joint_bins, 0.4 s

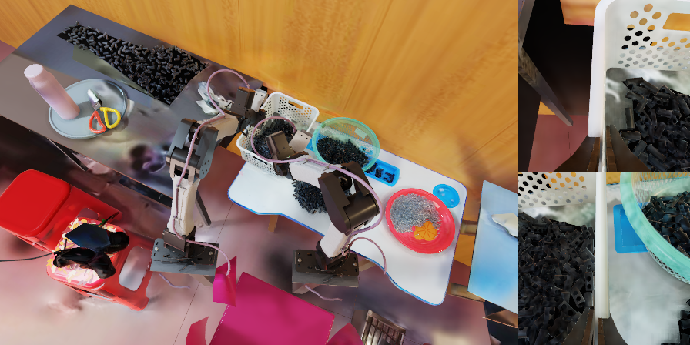R joints 32 96 49 -8 37 48, 374 -117 0, 70 -27 -66, -43 -90 -9, 3. L joints -19 123 83 -1 8 -1, 531 23 -3, 65 -38 -66, -42 -90 11, 3. Camera -181 -6 891, 46 2 -89, 7 -100 2

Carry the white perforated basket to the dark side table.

135 106 143 92 134 132 0 129 103 125 112 129 126 0
